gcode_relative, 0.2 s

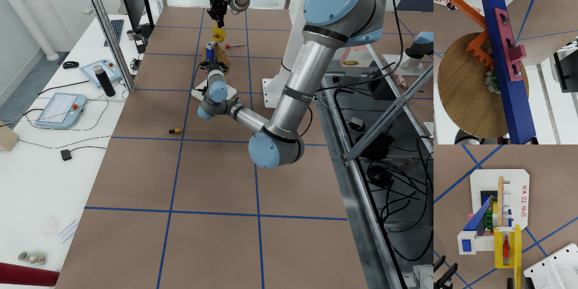R 406 -22 435, -21 16 -96, -60 -80 0, 17. L 441 121 322, 14 -97 -18, 97 10 20, 26. Camera 383 1114 1006, 2 -57 -82, -100 -4 0

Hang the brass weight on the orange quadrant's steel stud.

T1 G91 G1 X-0.1 Y0.1 Z-0.5 A0.0 B0.0 C0.0 S16.7
